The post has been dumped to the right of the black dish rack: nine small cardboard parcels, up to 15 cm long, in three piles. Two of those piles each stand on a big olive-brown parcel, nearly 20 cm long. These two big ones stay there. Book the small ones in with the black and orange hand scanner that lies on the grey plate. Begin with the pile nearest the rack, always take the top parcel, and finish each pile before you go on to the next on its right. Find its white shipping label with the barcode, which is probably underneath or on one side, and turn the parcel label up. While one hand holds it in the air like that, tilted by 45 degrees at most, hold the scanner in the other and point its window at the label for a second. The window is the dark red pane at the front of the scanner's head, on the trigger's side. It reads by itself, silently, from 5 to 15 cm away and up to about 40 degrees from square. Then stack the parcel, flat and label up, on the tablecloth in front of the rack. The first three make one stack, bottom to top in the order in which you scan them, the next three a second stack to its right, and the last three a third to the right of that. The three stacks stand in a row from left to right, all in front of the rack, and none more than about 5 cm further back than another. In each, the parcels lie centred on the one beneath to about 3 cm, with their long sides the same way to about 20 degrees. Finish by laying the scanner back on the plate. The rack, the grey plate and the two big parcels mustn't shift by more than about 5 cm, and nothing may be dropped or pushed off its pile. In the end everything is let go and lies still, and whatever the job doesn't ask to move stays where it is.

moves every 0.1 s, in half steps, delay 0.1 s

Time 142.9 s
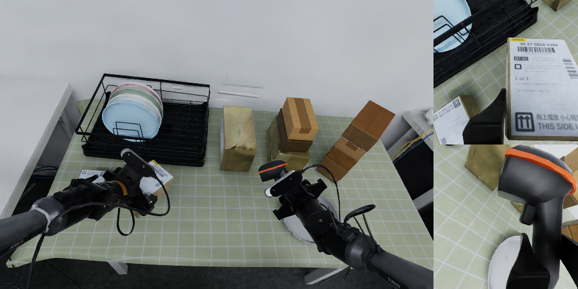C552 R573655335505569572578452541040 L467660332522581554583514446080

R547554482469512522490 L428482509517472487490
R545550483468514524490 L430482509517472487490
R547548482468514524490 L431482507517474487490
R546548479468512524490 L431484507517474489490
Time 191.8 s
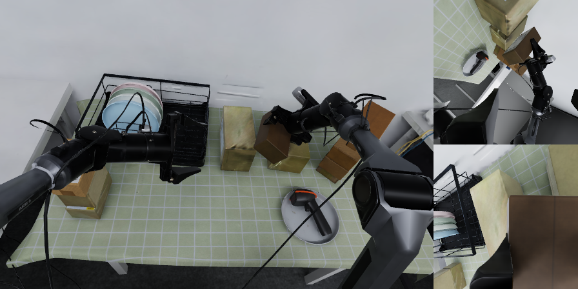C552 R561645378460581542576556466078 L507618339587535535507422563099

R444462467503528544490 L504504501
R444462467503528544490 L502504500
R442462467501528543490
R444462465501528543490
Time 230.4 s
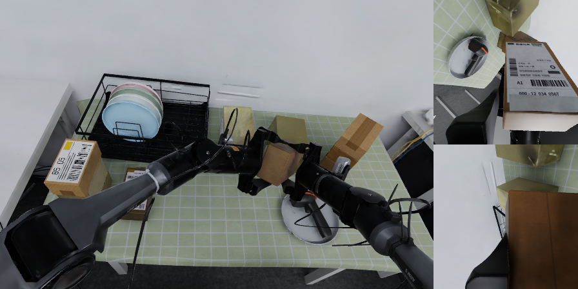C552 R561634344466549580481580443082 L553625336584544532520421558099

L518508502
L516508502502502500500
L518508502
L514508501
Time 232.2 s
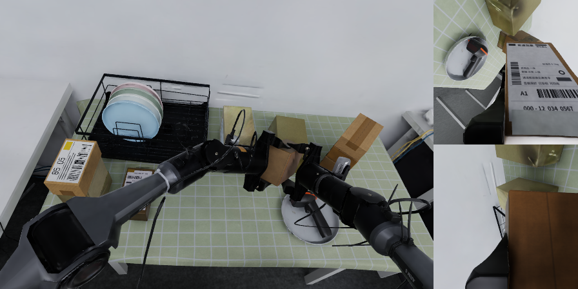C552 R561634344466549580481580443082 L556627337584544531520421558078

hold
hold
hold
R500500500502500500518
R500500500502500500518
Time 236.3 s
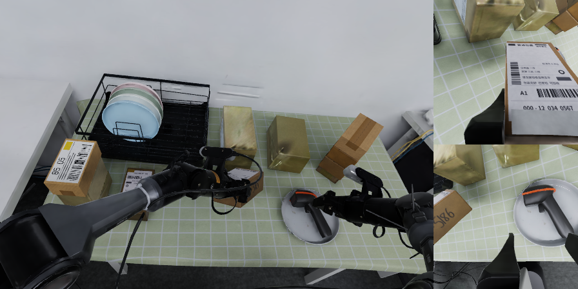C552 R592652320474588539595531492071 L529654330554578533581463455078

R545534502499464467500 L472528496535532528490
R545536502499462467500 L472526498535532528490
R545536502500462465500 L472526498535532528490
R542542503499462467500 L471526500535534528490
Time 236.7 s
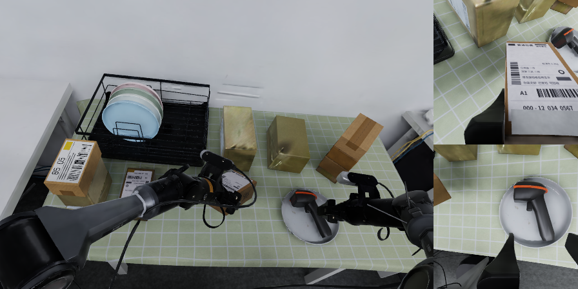C552 R598657320482592534598515512071 L523659329547580537576485437078

R540546505499462469500 L473524500533534528490
R528538504497472477500 L484516500525524518490
R517536506497484485500 L489510502519520515490
R508534508500492492500 L491508502518518512490
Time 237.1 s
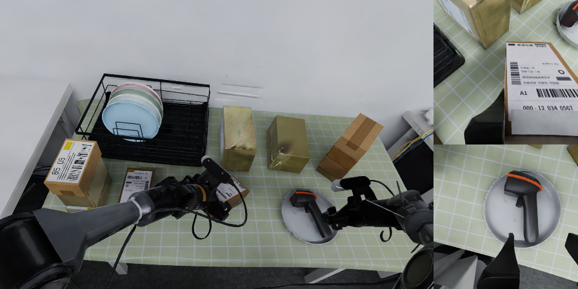C552 R601662320488594531596504526071 L519663329544581540568499427078

R507534508499496494500 L492506500516518512490
R504530509 L492508500514516509490
R504524509500498498500 L496506501511512507490
R503518507 L493504503513512507490
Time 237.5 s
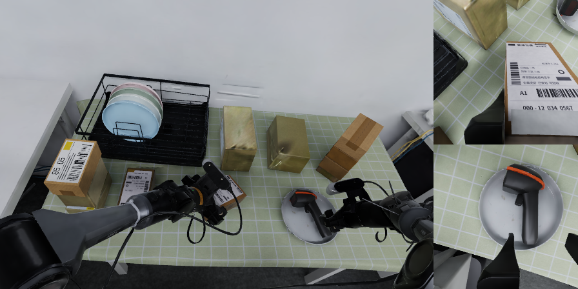C552 R602666321489595530596502529071 L518664328542581541561508421078

R503512505 L493506503513512507490
R503508505 L491508502514514509490
R503506505 L491506502513514507490
R503506503 L495502503509510504490
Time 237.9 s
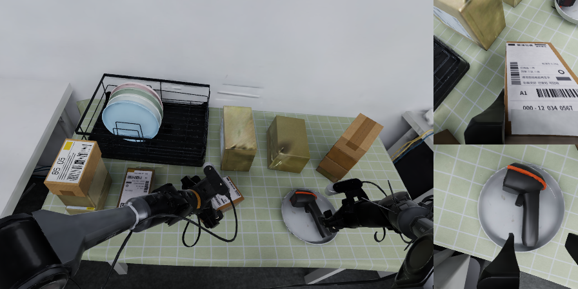C552 R602667321489595530595502530071 L516666328541581543554516417078

R503506503 L502498502506504501490
R502504502 L503496503
L503496503
L503496503
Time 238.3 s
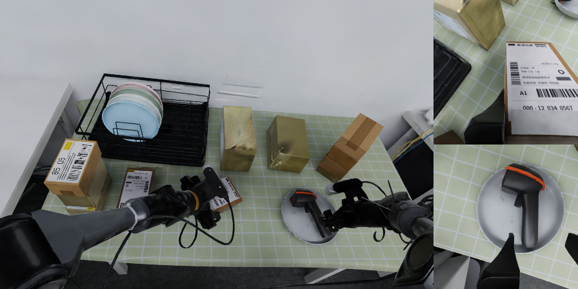C552 R602667321489595530596501529071 L515666328541580543553518417078

L504498501
hold
hold
hold
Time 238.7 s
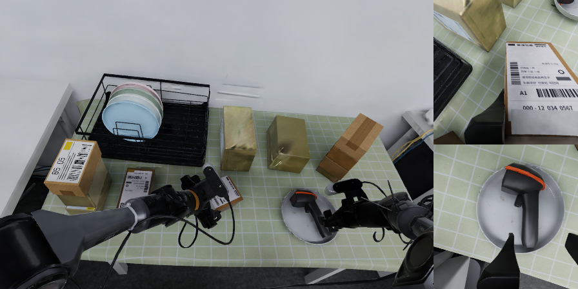C552 R602667321489595530596502529071 L516666329541580544554518418078

hold
R498520508
R497540516
R495558521
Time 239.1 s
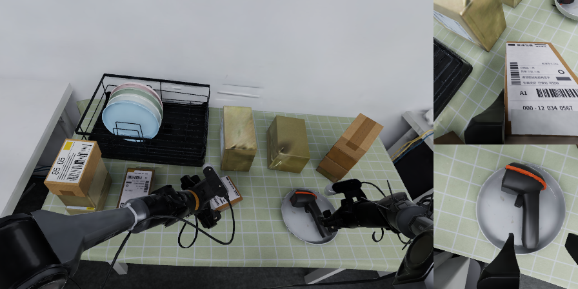C552 R602670322489595530596502529071 L515666329541580544554518418078

R494564525
R497560524
R497556524
R498546520
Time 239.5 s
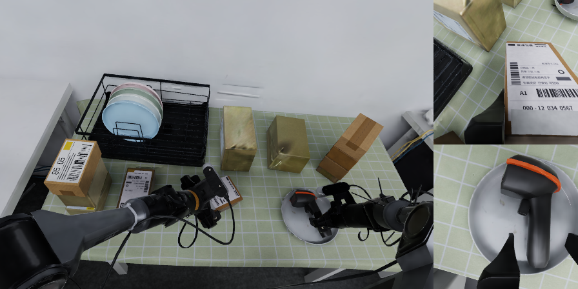C552 R601682326489595530596502529071 L515666329541580544554518418078

R497538516
R498522510
R499508504
R498502502500498500460
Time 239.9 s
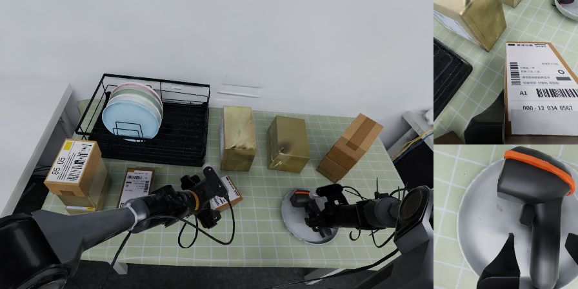C552 R601686328490595530596501529064 L515666329541580544554518418078

R498500500500498500460
R498500500500500500460
R498500500500500500461
R498500500500500500461
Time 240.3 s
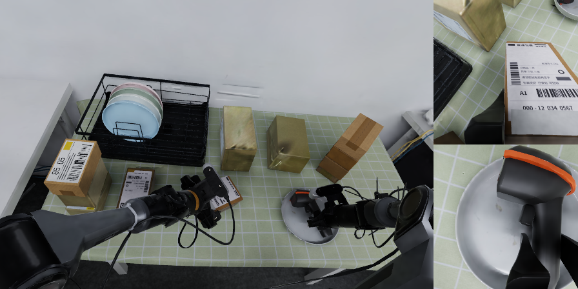C552 R601686328490595530596501529040 L516666329541580544554518418078

R498500500500498500461
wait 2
R498490500
R498480500
R498462500
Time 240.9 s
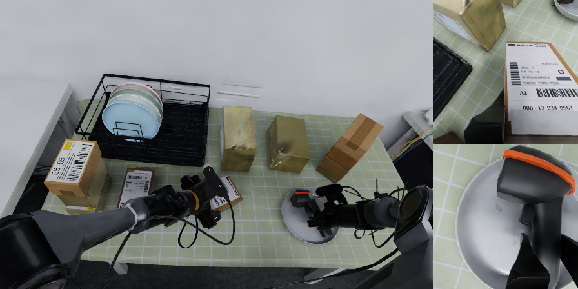C552 R601685327490595530596501529040 L516666329541580544554518418078

R498448502
R490438508507496495490
R482436516515492489490
R473436521522488482490
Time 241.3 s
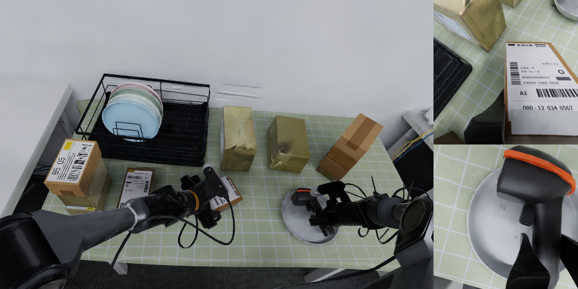C552 R598677328492594533595497532040 L516666329541580544554518418078

R465440521525486479490
R463442520530484476490
R464442525535486473490
R464442525537484471490
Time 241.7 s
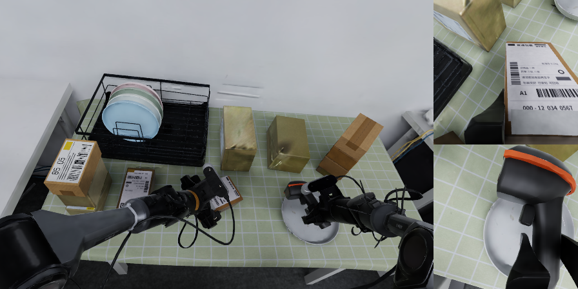C552 R590669329498589545589481541040 L516666329541580544554518418078

R463440527539484472490
R463436527541484474490
R463434527541484474490
R463434527542484477490
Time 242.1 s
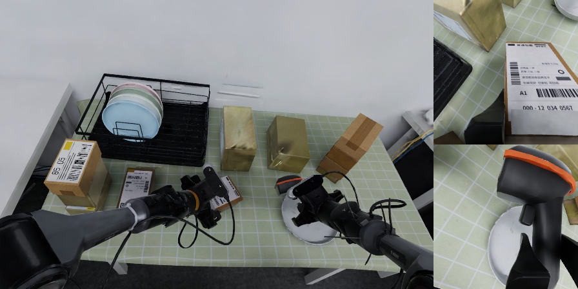C552 R583663331503581559581463546040 L516666329541580544554518418078

R464434525542484477490
R462430524542484477490
R462428524544484477490
R462428522542484477490
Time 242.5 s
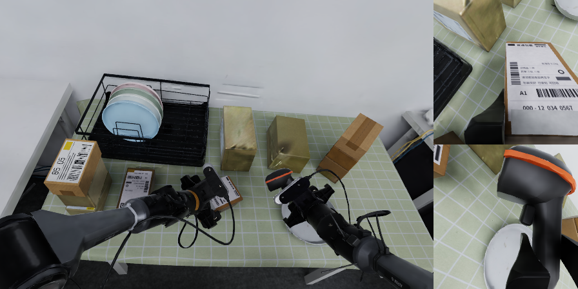C552 R575655333504568573568444547040 L516666329541580544554518418078

R463426520544486479490
R461424520544486479490
R463424518543488481490
R462424516541488480490
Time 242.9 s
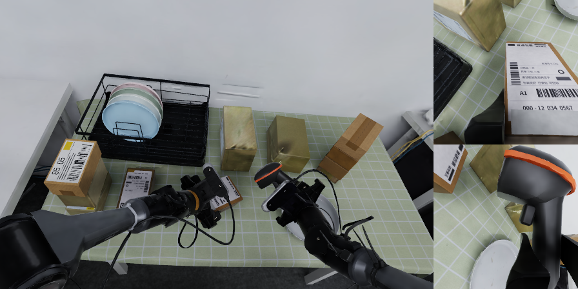C552 R566646335502550586553426542040 L516666329541580544554518418078

R462424512541488480490
R477440511529494488490
R493458511519500496490
R502472509512502501490
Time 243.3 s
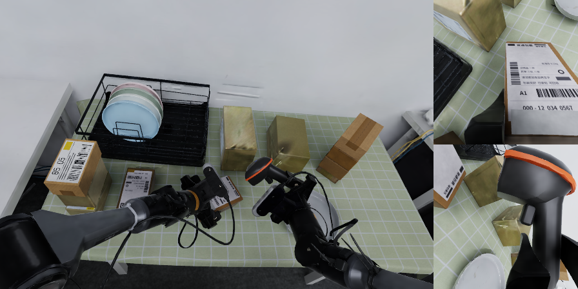C552 R562641335501541591544418536040 L516666329541580544554518418078

R504474509511504505490
R504474509511504505490
R504474509509504504490
R502478509507502504490
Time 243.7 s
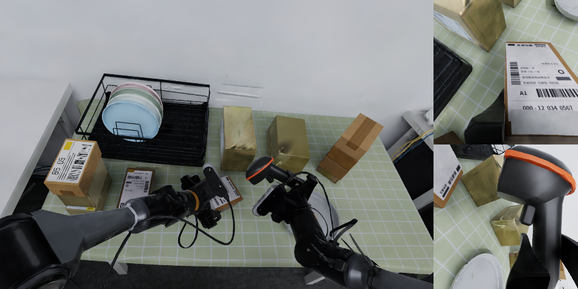C552 R562640336502539592544417534040 L516666329541580544554518418078

R499484506505500503490
R499488506
R499492504
R500494502
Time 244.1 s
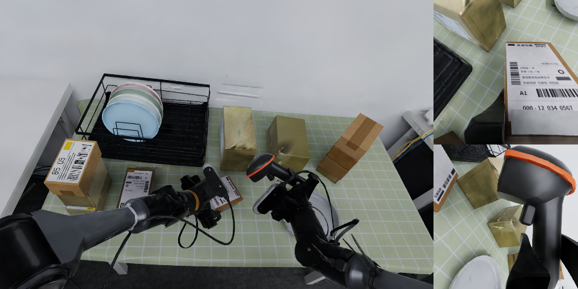C552 R562639336501537593546417533040 L516666329541580544554518418078

hold
hold
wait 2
R515516499492506507490 L480498506499494494490
R529530500483510513490 L461496510501488488490
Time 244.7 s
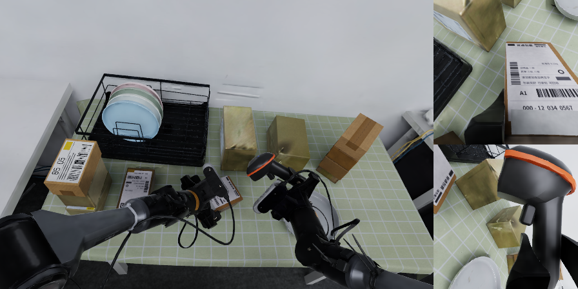C552 R563638336502537593546417532040 L515666328542579544554517418078

R540546497473516521490 L446494513503482484490
R541556493466516523490 L436490521504476480490
R541560491464516525490 L434488520507472479490
R541560489463516527490 L434486520507470479490
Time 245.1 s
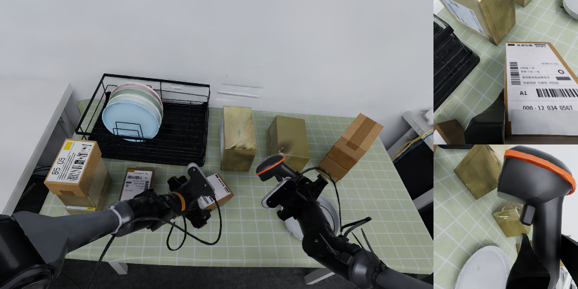C552 R572646336508552585561430538040 L505666330544574551565513425078

R539560488463516527490 L432486520508468481490
R538562486461518526490 L432486520510468482490
R538566484459518526490 L431486517512466484490
R539566482459518528490 L429486517512464484490
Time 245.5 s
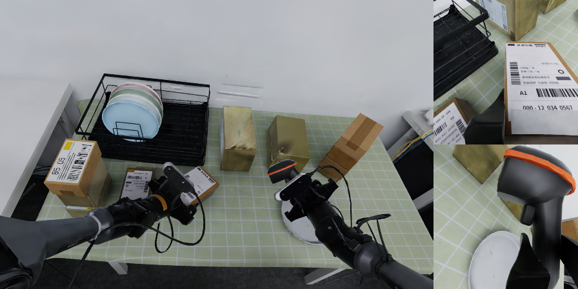C552 R580654335509568573574446541040 L495664331541568561578509438078

R539566480459518530490 L429486517513464487490
R538564478461518530490 L427486516513462487490
R536564475461518530490 L427488516513462487490
R534562475461516530490 L425488516513462489490
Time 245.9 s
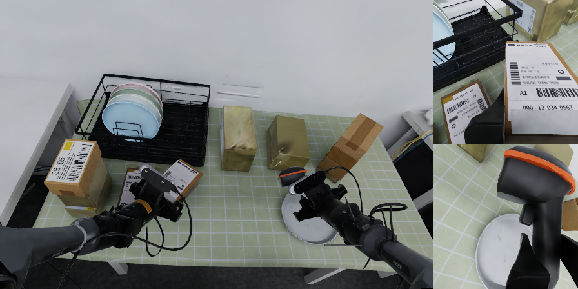C552 R588661333507580560584463539040 L485663333534562571588507453078

R532562474462516531490 L423488514515460489490
R533562472462516533490 L424488512515460489490
R531562472464516533490 L424490512514458491490
R529562472464514533490 L422490509512458490490
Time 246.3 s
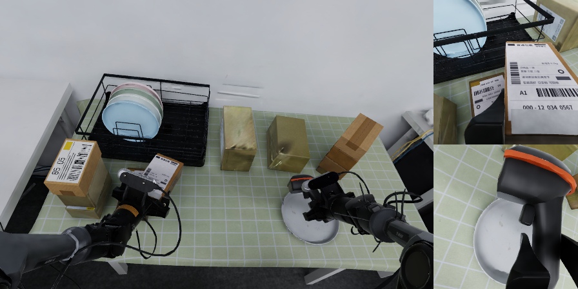C552 R597670331500590543593485533040 L473661334519553582597504475078

R518564473469510530490 L422498509512456490490
R508562475476506525490 L427508506512460490490
R497546479483502521490 L446510504510470494490
R487538485491500514490 L465524502505482497490
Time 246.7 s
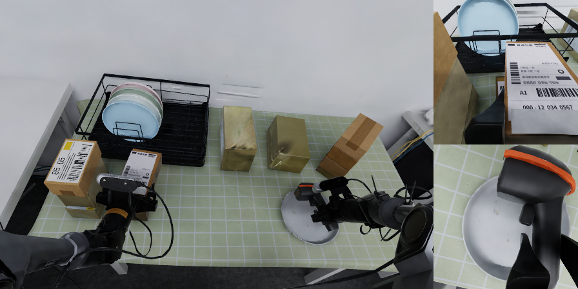C552 R602678328494594533596496529040 L463661336505547588600501494078

R481534492493500511490 L481532502500490498490
R481534492496498509490 L488536499500494500490
R482530490496500509490 L490530500
R482526490496498507490 L494526499
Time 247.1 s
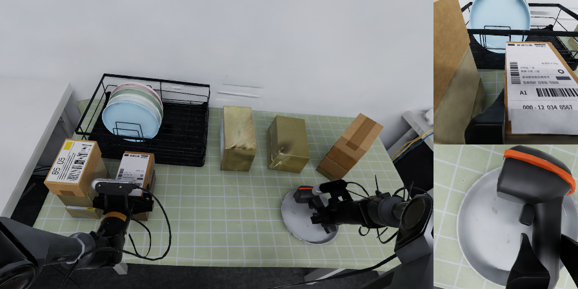C552 R602681329493594533596497529040 L462665336502546589600500498078

R480526487496500509490 L496524499
R480524487496500509490 L496524499
R481524485494498509490 L496524499
R481524485494500507490 L496524499
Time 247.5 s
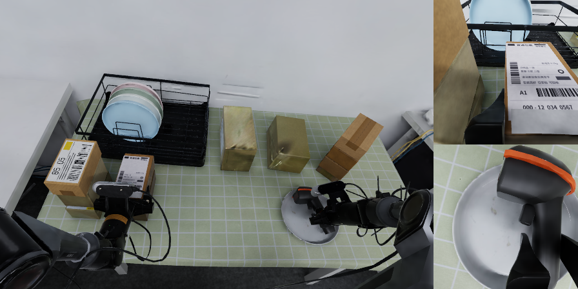C552 R602683329493594533596497529040 L462668336502546589600500498078

R481520485496500507490 L496518499
R478516487496500509490 L496512499
R476512487496498509490 L494508499
R476512487496498509490 L494508499
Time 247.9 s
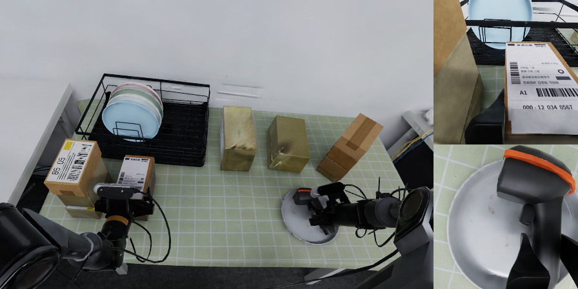C552 R603685329494594533596496528040 L462669336502546589600500497078

R476510487496498509490 L494508499
R476510487496498509490 L497508497
R480508489496498509490 L497508497
R483506492496498507490 L497506497
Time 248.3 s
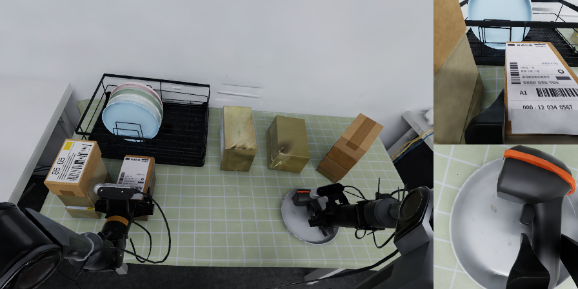C552 R602685328492595532596498528040 L462669336502546589600500497078

R489504495 L497506497
R494502499 L498504498
R496502499 L498504498
R496502499 L498504498
L498504498
L498504498
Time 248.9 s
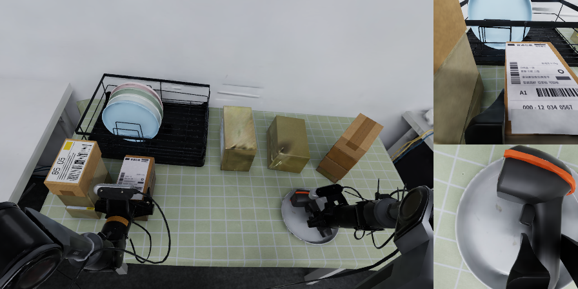C552 R601686328491595531596500528040 L462669336502546589600500497078

L498504498
hold
hold
R498500500500500500531 L500502498498498500523
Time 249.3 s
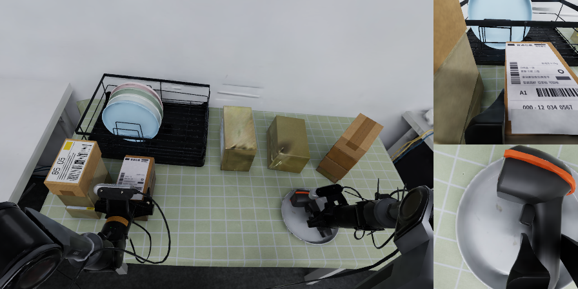C552 R601686328491595531596500528042 L462669336502546589600500497080

R498500500500500500531 L500502500498498500523
R500500500500500500526 L500502500498500500518
R504500499500500498507
R506500499
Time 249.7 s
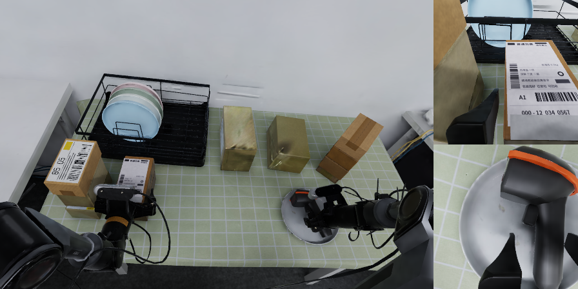C552 R600686327489595531596502528069 L461670335502547588600500497099

R504498501
R504500501
R504500501
R504498501
R505486497 L500492490
R505472495 L501486478
R504454491 L501478459
R503440488 L501472449
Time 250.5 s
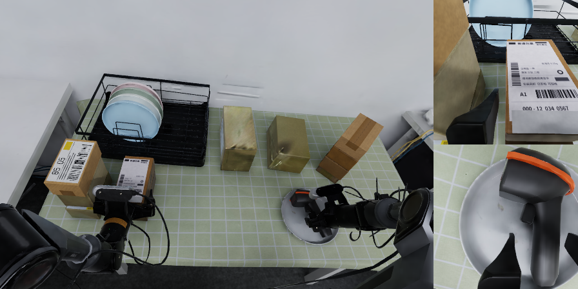C552 R600683327491595531596500529069 L461669333502547588600500497099

R507434495502504502500 L499466440
R513432505502508502500 L497464438
R520432521502514502530 L497466438
R524436530502518500530 L499470440
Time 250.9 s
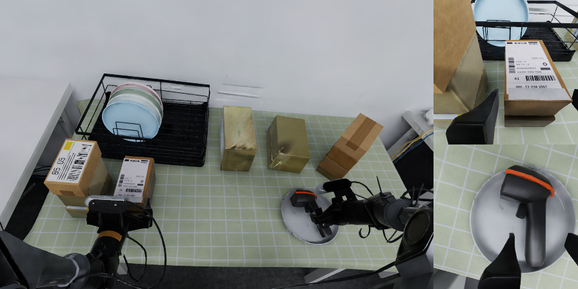C552 R601673327490594532597501526082 L461663323503546589600500497099

R527438535502522500517 L499464461
R526440539504524501500 L496458481
R525442543504524501500 L497470493
R525442544504524501500 L501486496
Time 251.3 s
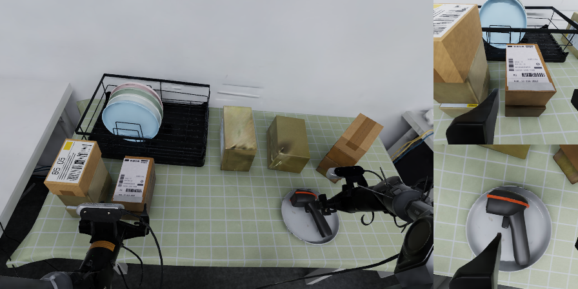C552 R606663334494594534599502512099 L460657318501546589600501498099

R525442544502524500500 L504494499
R525444543502526500500 L506494499
R525446543502526500500 L506494499
R525450543502526500500 L506494499
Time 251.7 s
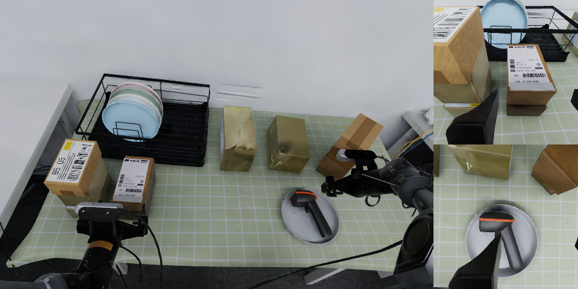C552 R610655340498593536600502500099 L460657318501547588600501498099

R525450543502526500500 L504496501
R525448543502526500500 L502496500
R525448543502528498500
R525450544502528498500
